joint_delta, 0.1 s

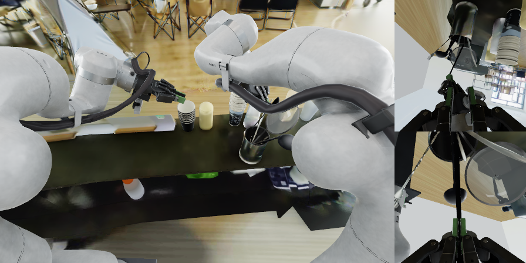R joints 12 22 13 -84 -29 70 -26, 523 -224 340, -34 -58 -74, 81 -58 8, 6. L joints 2 4 -3 -118 -65 104 -75, 545 85 359, -2 -88 -47, 96 11 -25, 26. Camera -5 -6 868, 61 4 -79, 4 -100 -2

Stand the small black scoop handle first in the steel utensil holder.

R502509496476493526519494 L500500500500500500500499
